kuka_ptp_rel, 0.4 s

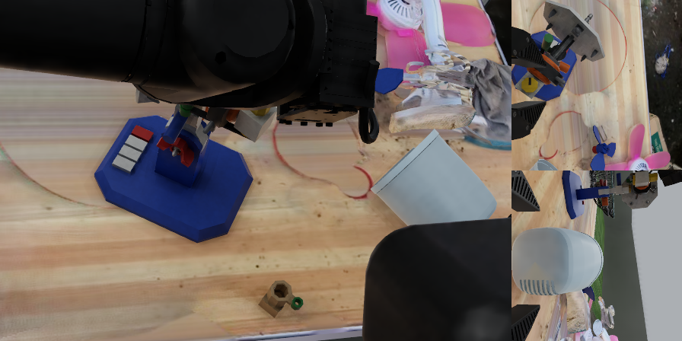R joints 35 -24 -19 -89 -35 -26 58, 344 -336 49, 78 62 -9, 62 -79 -4, 107. L joints 58 148 73 -126 169 -1 74, 425 -5 286, 46 -4 -89, -11 -99 -1, 43. Camera 4 201 850, 48 -26 -84, -16 -96 21

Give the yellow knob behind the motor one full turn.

R: PTP_REL {A1 -0.54, A2 -0.01, A3 0.49, A4 -0.21, A5 0.45, A6 0.33, A7 -0.72}
R: GRIP(107.8)
L: PTP_REL {A1 0.44, A2 0.12, A3 -0.32, A4 -0.34, A5 -0.65, A6 -0.62, A7 -0.07}
L: GRIP(44.2)
